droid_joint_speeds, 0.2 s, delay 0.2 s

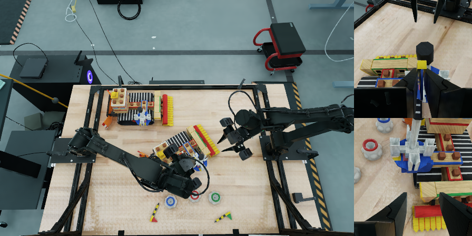R joints -1 55 44 -36 -12 -24, -33 -175 180, -22 64 -73, 90 43 10, 33. L joints -25 119 107 -46 -46 -40, -99 -48 213, 51 -64 -58, -83 -54 -14, 7. Camera -304 19 1016, 43 -1 -90, -1 -100 0

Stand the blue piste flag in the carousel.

[0.00, 0.00, 0.00, 0.00, 0.00, 0.00, 0.57, 0.07, 0.04, 0.20, -0.22, 0.27, -0.14, 1.00]
